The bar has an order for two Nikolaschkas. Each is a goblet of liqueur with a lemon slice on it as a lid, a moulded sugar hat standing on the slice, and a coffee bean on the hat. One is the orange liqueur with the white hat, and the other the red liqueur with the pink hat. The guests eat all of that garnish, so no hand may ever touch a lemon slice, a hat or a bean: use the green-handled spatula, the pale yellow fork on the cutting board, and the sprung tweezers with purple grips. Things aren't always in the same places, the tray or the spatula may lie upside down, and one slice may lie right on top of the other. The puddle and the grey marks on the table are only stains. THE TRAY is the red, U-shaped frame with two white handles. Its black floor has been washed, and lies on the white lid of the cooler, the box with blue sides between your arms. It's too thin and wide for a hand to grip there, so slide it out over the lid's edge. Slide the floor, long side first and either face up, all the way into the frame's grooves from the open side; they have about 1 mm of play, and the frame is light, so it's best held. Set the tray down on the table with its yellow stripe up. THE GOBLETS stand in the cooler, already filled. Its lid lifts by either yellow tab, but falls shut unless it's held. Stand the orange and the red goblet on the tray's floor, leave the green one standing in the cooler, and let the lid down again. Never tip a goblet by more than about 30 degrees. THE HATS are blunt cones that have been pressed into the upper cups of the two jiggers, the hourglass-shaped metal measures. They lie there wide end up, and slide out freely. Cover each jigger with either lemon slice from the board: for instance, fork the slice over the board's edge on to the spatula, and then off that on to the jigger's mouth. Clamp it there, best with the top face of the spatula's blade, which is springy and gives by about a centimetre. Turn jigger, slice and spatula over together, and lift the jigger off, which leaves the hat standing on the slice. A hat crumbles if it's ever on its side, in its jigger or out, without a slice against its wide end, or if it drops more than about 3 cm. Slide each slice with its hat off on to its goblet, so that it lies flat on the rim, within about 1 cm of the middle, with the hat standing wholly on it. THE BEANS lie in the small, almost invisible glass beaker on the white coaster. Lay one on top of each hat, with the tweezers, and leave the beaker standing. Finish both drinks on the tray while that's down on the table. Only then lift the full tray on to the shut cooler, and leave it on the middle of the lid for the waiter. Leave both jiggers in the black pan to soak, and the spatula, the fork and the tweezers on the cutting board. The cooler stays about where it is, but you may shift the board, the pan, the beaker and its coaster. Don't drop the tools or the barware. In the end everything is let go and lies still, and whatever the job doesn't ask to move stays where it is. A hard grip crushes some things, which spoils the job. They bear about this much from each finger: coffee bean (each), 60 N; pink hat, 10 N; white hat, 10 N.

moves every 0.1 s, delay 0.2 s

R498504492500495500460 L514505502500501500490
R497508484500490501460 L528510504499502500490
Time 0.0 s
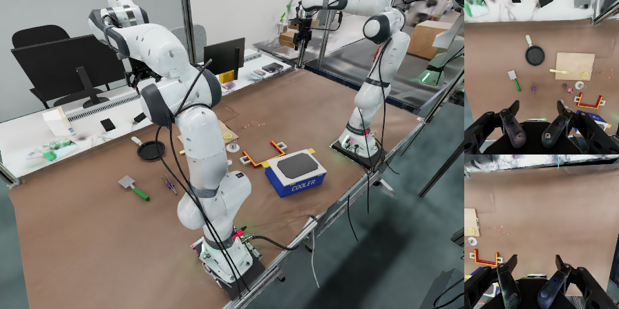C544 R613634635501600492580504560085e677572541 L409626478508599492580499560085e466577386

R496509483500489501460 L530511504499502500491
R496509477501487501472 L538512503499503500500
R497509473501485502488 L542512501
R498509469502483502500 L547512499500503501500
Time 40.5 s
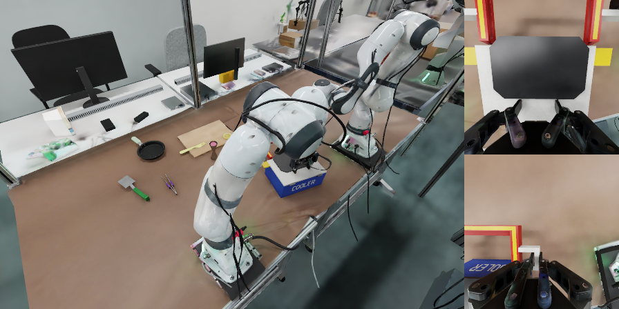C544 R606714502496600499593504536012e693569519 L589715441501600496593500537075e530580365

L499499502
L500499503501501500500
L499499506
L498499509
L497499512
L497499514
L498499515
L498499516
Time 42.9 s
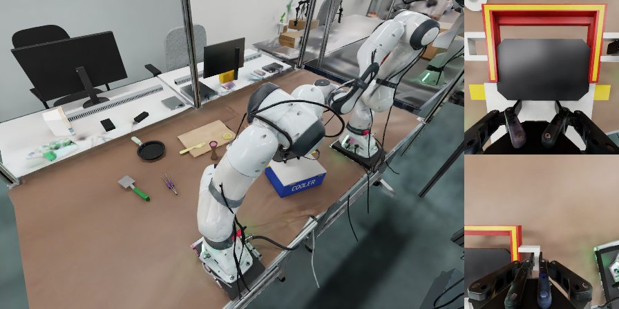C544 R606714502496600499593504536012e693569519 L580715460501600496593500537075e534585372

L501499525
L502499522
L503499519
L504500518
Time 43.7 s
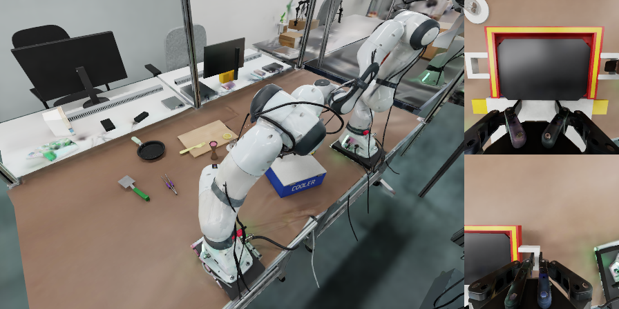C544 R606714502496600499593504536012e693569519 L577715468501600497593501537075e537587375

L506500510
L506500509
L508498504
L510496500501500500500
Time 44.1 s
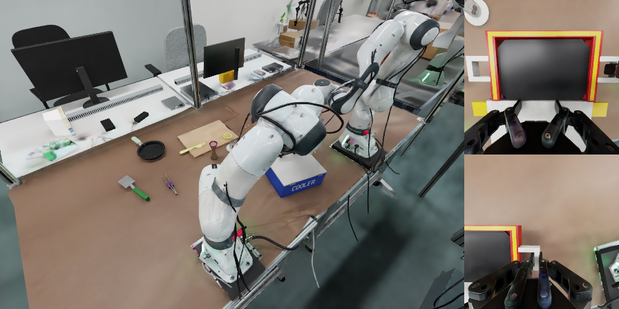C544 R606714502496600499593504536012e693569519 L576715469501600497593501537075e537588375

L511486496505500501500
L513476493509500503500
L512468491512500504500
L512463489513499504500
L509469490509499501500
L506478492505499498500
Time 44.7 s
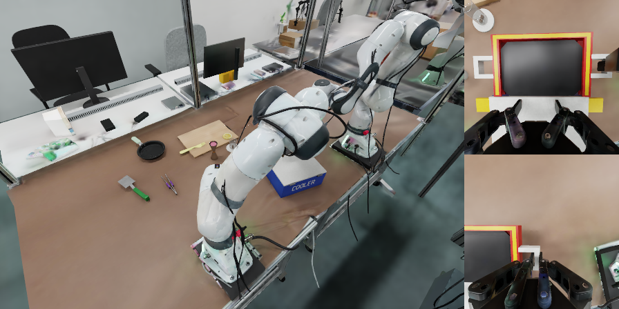C544 R606714502496600499593504536012e693569519 L579710467494600505594503535075e538587370

L502486496502499497500
L500489499502498497500
L501489500502498497500
L503489499502499497500
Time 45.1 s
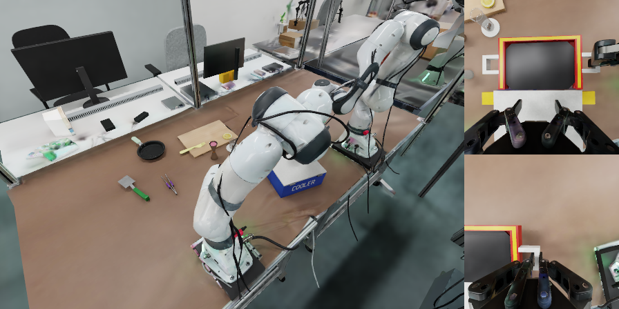C544 R606714502496600499593504536012e693569519 L579707465494599508594503535075e537585366

L504489499501499497500
L505488498501499497500
L505488498501499497500
L505488498501499497500
L505488498501499497500
L505488498501499497500
L505489498501499497500
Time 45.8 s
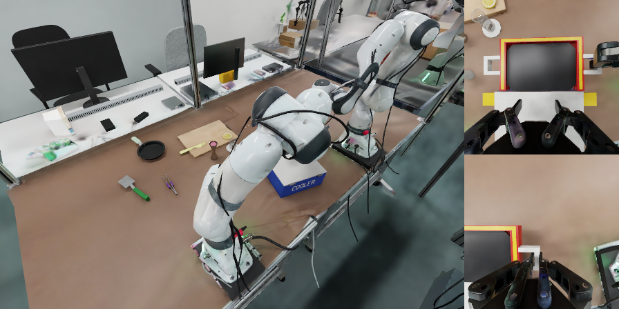C544 R606714502496600499593504536012e693569519 L579707466493599509593503536075e536584366

L505492497500499497500
L504496496
L503499497
L503501498
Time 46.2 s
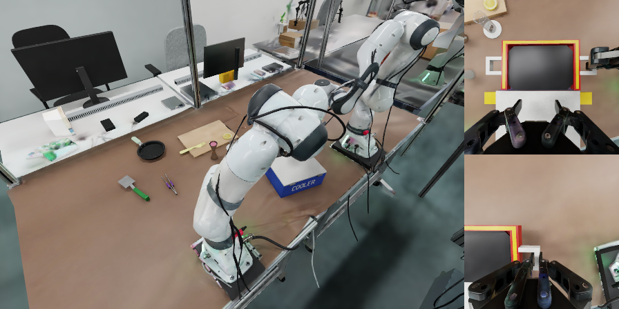C544 R606714502496600499593504536012e693569519 L579704466496599509593501536075e534583366

L503501499
L503501500
L503500500
L503500500
L503500500
L503500500
L503500500
L503500500
L502500500
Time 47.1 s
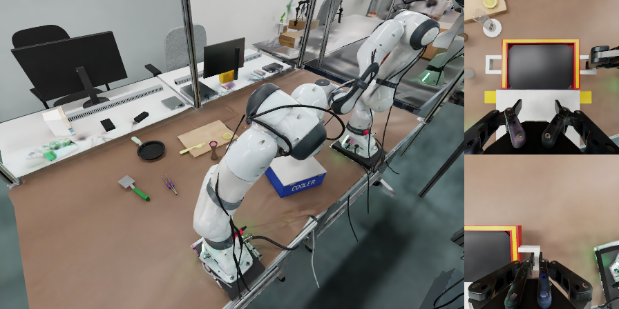C544 R606714502496600499593504536012e693569519 L580704465496599509593501537075e533582366

hold
hold
hold
R498502514 L490495500497498497460
R497504529 L479491501493495494460
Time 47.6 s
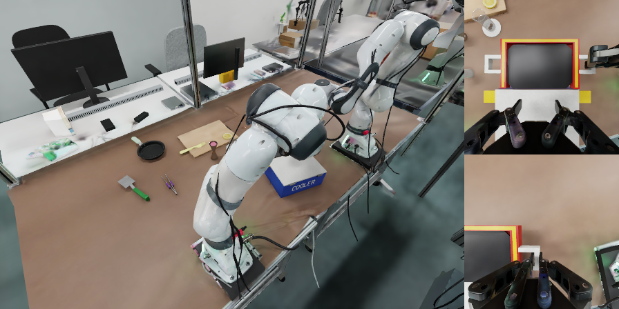C544 R606714502496600499593504536012e692569519 L580704465496599510593500537075e532582367

R497504529 L479491501493495494460
R496511537 L471486500489494492460
R497518540501500501490 L466483497485493489460
R499520536 L470485495486494489467
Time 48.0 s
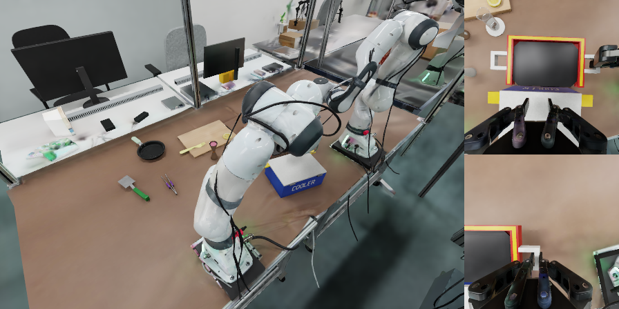C544 R604714508496600498593504536012e691569519 L574702467499600506591499542033e528580369

R501530532 L467486496484494487481
R502538527 L465489495483493486495
R503535519 L473492496485495488500
R504541516 L471498499485494488500
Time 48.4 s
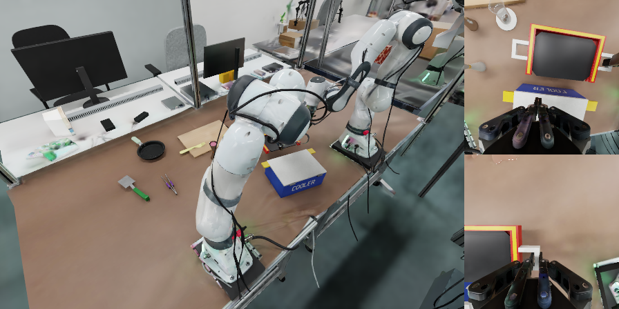C544 R603719517494600500593506537012e685569521 L563699467507599493586497551000e521577373

R503544515 L470502499484494487500
R502537512 L477504500487495489500
R502535510 L474509505486495490500
R501533508499503498490 L472514507485494490500
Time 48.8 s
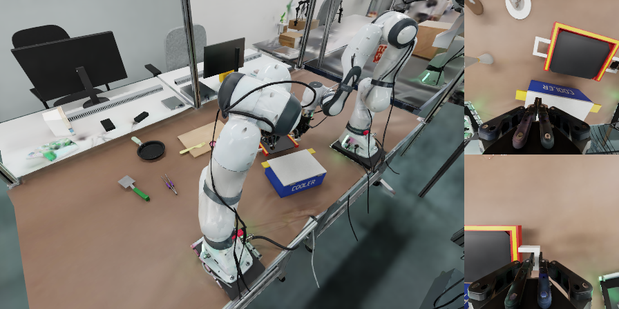C544 R603728521494600500592506539012e674570523 L551698465519596479581497559000e516576377

R499525505500503499490 L480515508488497493500
R500522504500503499490 L478518512489497494500
R501519502500503499490 L480518513489497494500
R501514499499503499490 L489530511492499495500
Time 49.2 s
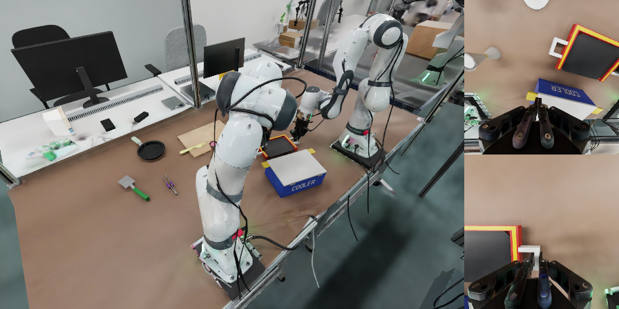C544 R603735524494600500592505539012e664573526 L542700464528591468576499565000e516578383

R502510497499503499490 L496542510495501496500
R502508497499503499490 L504539508498502497500
R502506497499503499520 L509543503499503498500
R502506497500503499520 L511545500500503498500
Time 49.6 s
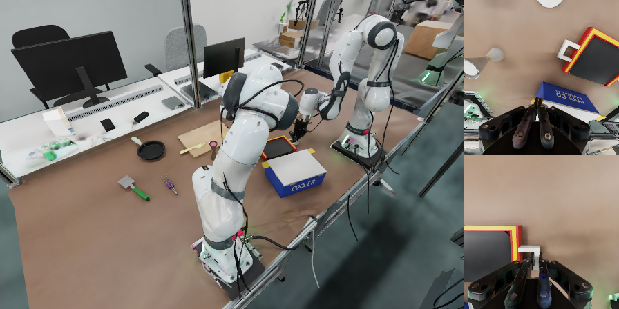C544 R603737524495600500592505539012e660574527 L537708464532587463573501568000e521583389

R503506497499503499520 L509542501501503498500
R506507497500503498511 L508536495501502498500
R509508497500503497500 L509529489502502497500
R510499497500503497500 L509518487502501497500
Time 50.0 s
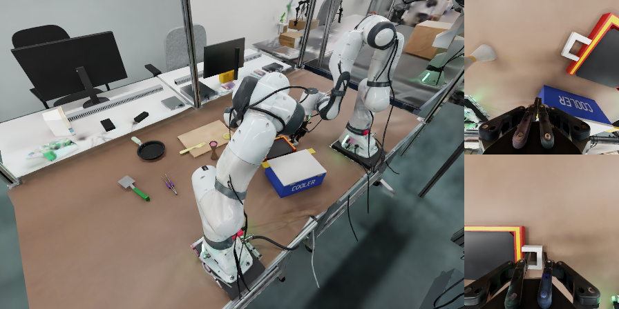C544 R601736524493600500592506539032e660574527 L540718461531587461574504567000e526587391

R510489498500503497500 L510509487502501497500
R511476499500503497500 L509500492503501496500
R512465500500502497500 L508492497503500496500
R508459493497501496530 L506482500503500495500
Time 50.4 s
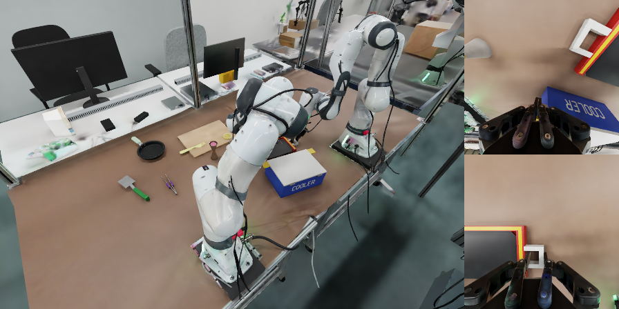C544 R600734523493600500592507538032e664573525 L541722456529587460575505566000e529588390

R506458484495501495530 L506475501502499495500
R504460475493501494529 L506472498502499495500
R500462468491501493516 L506471494501499496500
R499465467491501493500 L507471491500499497500
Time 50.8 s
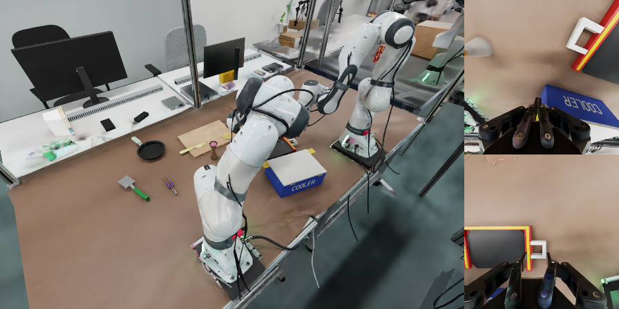C544 R598721521495600497593506537058e677570522 L542718458530588463575502566000e527586388

R497467467490501493500e519499493 L508472488499498497500
R496469467490500493500 L508472487499497498500
R495470467490500492500 L509473486499497498500
R493474466490501492500 L510474485500495498500
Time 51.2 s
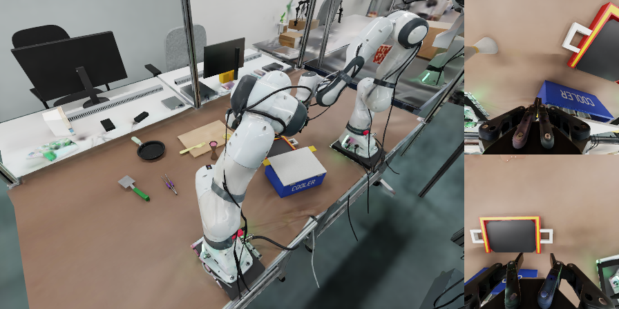C544 R594709512498599490593506537062e686569520 L542711457531588465574501568000e523582384

R491477463489501492500 L510476485500493498500
R490480460488501492500 L511477484500492498500
R488487455488500491500 L511479484500491497500
R486493452488500491500 L512480484500492497500
